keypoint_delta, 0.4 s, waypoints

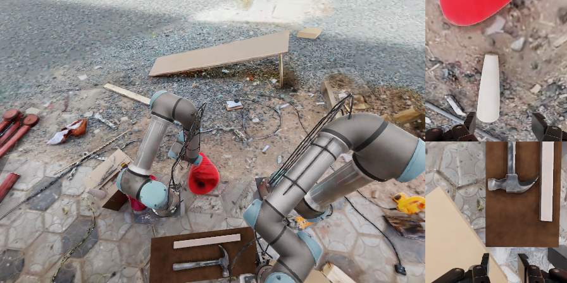R 163 863 -121, 3 100 0, -11 0 99, 40. L -285 1322 667, -24 92 29, -76 1 -65, 73. Camera 1471, -2 89 46, 100 2 0

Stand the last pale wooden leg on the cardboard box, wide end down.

R500500500500500504501499495 L516516512494499505507500503
